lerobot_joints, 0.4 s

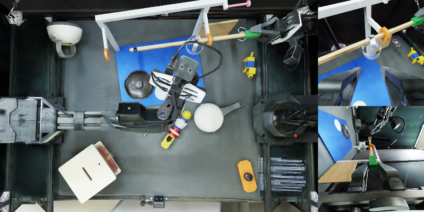R joints -98 8 41 79 101 131, 271 -288 226, -14 99 1, 1 0 100, 20. L joints 0 25 -23 54 69 -81, 158 -83 240, 75 -33 -58, -39 -92 1, 35. Camera 3 -10 870, 6 1 -100, 0 -100 -1
{"right_j1.pos": -98.4, "right_j2.pos": 7.6, "right_j3.pos": 40.7, "right_j4.pos": 79.1, "right_j5.pos": 100.6, "right_j6.pos": 131.3, "right_grip.pos": 32, "left_j1.pos": 0.3, "left_j2.pos": 25.2, "left_j3.pos": -22.7, "left_j4.pos": 53.9, "left_j5.pos": 68.6, "left_j6.pos": -81.1, "left_grip.pos": 56}

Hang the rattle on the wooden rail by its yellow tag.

{"right_j1.pos": -98.4, "right_j2.pos": 7.6, "right_j3.pos": 40.7, "right_j4.pos": 79.1, "right_j5.pos": 100.6, "right_j6.pos": 131.3, "right_grip.pos": 12, "left_j1.pos": -7.2, "left_j2.pos": 22.3, "left_j3.pos": -9.7, "left_j4.pos": 56.6, "left_j5.pos": 66.9, "left_j6.pos": -89.8, "left_grip.pos": 71}
